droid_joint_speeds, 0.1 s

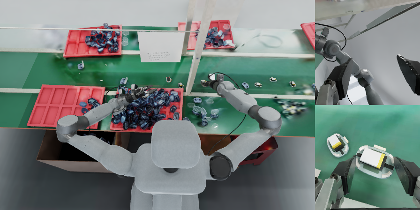R joints -143 -37 86 78 111 -20 5, 708 -291 64, 64 22 -74, 24 -97 -8, 54. L joints -21 -28 85 -93 -144 29 68, 475 97 312, 19 -89 42, -21 38 90, 60. Camera -140 47 1247, 47 2 -88, 4 -100 0

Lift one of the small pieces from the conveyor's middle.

[0.05, 0.51, 0.01, 0.37, -0.11, 0.24, -0.50, 0.60, 0.00, 0.00, 0.00, 0.00, 0.00, 0.00, 0.00, 0.41]
